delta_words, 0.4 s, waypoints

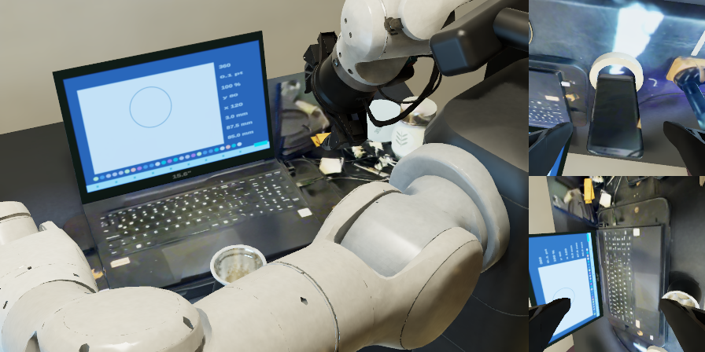R 66 598 847, -27 82 50, 25 56 -79, 81. L -307 755 669, -23 82 52, -87 7 -49, 82. Camera 922, 0 64 77, 100 0 0

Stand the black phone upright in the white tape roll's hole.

done
